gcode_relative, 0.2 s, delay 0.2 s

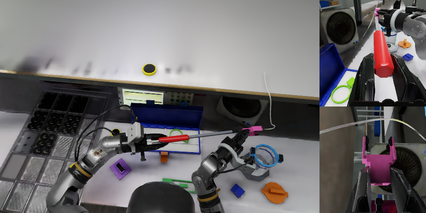R 350 -238 181, 74 -67 -2, -2 0 -100, 22. L 294 21 188, 25 -97 -4, -97 -25 0, 18. Camera -23 10 820, 57 5 -82, 10 -99 1

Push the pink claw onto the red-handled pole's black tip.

T1 G91 G1 X0.0 Y0.0 Z0.0 A0.0 B0.0 C0.0 S0.0
T2 G91 G1 X0.0 Y0.0 Z0.0 A0.0 B0.0 C0.0 S0.0
